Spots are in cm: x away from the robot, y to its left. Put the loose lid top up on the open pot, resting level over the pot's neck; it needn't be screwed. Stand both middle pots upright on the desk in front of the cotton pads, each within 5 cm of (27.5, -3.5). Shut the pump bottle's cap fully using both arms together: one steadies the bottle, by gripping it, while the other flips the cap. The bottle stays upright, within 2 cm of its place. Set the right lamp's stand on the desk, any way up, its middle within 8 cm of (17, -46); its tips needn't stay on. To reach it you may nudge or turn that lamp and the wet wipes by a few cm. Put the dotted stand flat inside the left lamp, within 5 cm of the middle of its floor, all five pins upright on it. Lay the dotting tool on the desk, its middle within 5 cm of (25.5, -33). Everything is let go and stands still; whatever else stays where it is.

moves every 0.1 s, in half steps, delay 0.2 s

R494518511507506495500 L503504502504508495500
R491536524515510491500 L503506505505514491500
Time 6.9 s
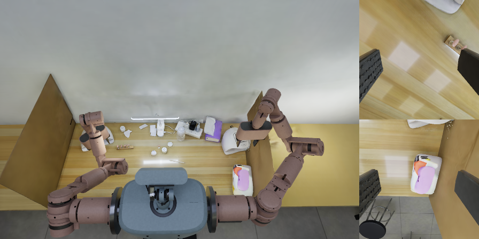C556 R597762389502600499600498504082e641727371 L388809410500600506575496566081e410778363

R486550530520512488495e504500495 L505510507510524485500
R485558532521514486495e502496497 L505512509512532482500
R488556531520512485490 L511516509517538475495
R489552530520510485490 L517516508521544471495
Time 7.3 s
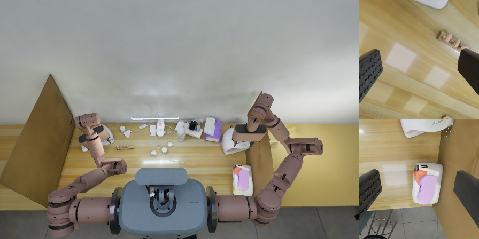C556 R594771394508599508600492494079e641728370 L390810411510599511583486553081e409779362

R486554527521508486490e512422492 L520518501523544467490
R490554528524508486490 L522518495526546467490
R495556529525508484490 L530518485530544468490
R492558529526508483490e453420524 L533516480532542466490
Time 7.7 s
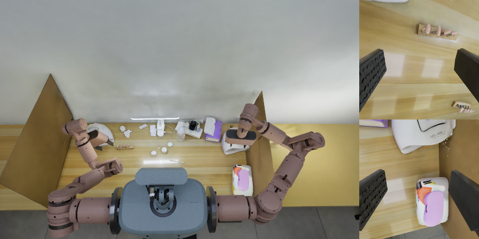C556 R591785399520596522597485480064e640719370 L396814412539590519590458513070e402784357

R492568529531506484490 L538516471534542466490e471540449
R491578531534504483490 L542516467536540467490e472542445
R500576528538502481490e357456558 L545518456538540469490
R499580520538500484490e358522561 L549518454539538470490
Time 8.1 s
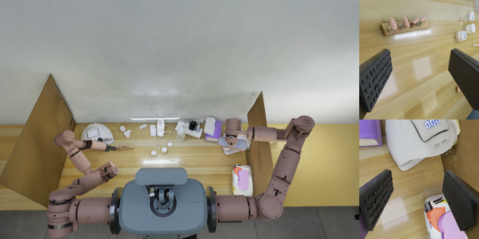C556 R590800405532586539592481466050e626704376 L404817407566571524575441471057e398791348

R510576513541496487490 L553518450541538471490
R516580502543494491490 L555518444541538471492
R522560497542488492490e369608527 L557520441541538474495
R527554485540488501490e443644508 L560520438543538475500
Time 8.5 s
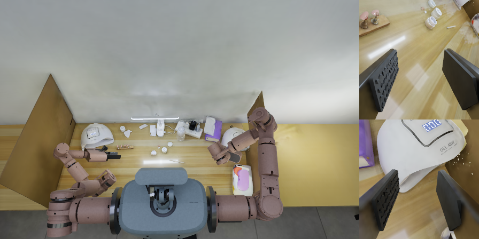C556 R593817409540568562589488456037e601711386 L415821396585548520548443433044e396798337

R521538486530488501490 L562522434543540475500e485522448
R522530482522492502490 L563522433541540477500e483518454
R512512492512496501490e555566485 L560526430542540479500
R505506494502498501490e546528490 L561526433541538481500
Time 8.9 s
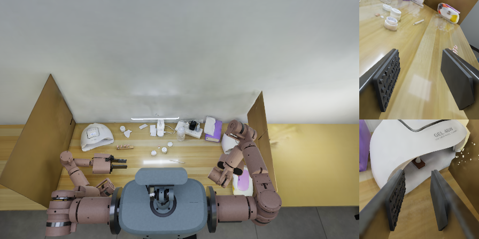C556 R598825407536553577591498459025e591731388 L427824385595530508520463409043e395802328

R500498503502500501490 L553524443532534485500
R496496505500498500492e508500499 L544520451527530488500
R495496503500498500494e508500499 L533514465520522491500
R498494503502498501495 L524512473515516494500
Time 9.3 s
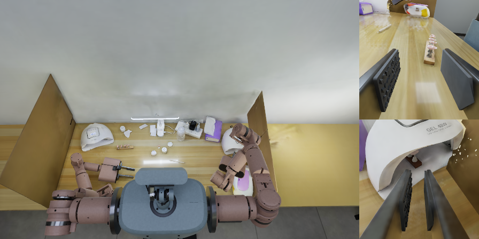C556 R600827406536551578591500459009e597738386 L439830371598518487488493401043e394803324

R498496503500498500495 L511506486508508496500
R495498503e508502499
Re515508497
hold
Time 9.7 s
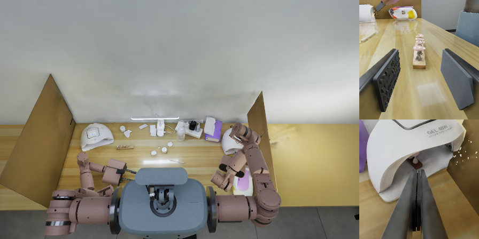C556 R599826406535550579592500460000e597738386 L443832368597516482481501402043e394804324

R500500500500500500505
hold
hold
hold
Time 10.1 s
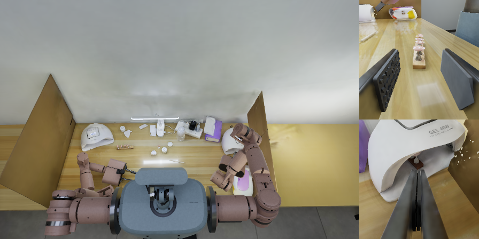C556 R599826406535550579591500459000e599738386 L443832368597516482481501402043e395804324

R504514514500490500500 L516514500500500503500
R506528528501480498500 L531528496501502506500
R511534537501482498500e556510488 L535528495
R510534539500486500500e571512485 L532524495499500504500
R517528539502494501500 L528516494
R516524538 L526510493e502506484
